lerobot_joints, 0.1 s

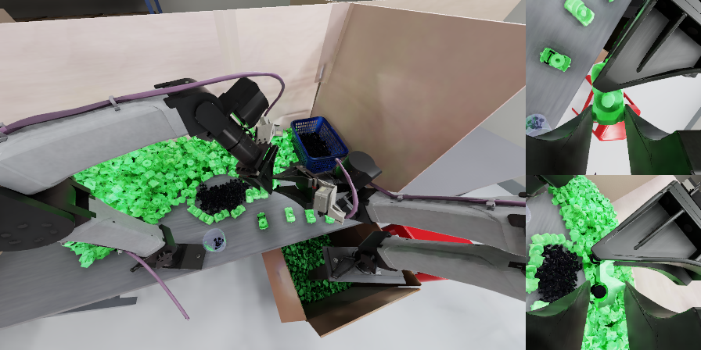R joints 36 68 17 59 -65 -51, 155 -21 228, -19 98 6, 52 5 85, 33. L joints -51 87 86 -62 23 -27, 138 3 239, -5 -57 -82, -49 -70 52, 31. Camera -75 -1 569, 61 3 -79, 3 -100 -2
{"right_j1.pos": 36.0, "right_j2.pos": 67.7, "right_j3.pos": 17.3, "right_j4.pos": 58.9, "right_j5.pos": -64.8, "right_j6.pos": -51.2, "right_grip.pos": 38, "left_j1.pos": -51.4, "left_j2.pos": 86.9, "left_j3.pos": 86.4, "left_j4.pos": -62.4, "left_j5.pos": 23.1, "left_j6.pos": -27.2, "left_grip.pos": 36}

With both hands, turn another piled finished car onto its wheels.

{"right_j1.pos": 36.6, "right_j2.pos": 70.6, "right_j3.pos": 16.0, "right_j4.pos": 62.9, "right_j5.pos": -60.4, "right_j6.pos": -62.7, "right_grip.pos": 32, "left_j1.pos": -54.9, "left_j2.pos": 85.4, "left_j3.pos": 89.4, "left_j4.pos": -62.5, "left_j5.pos": 12.2, "left_j6.pos": -23.2, "left_grip.pos": 0}
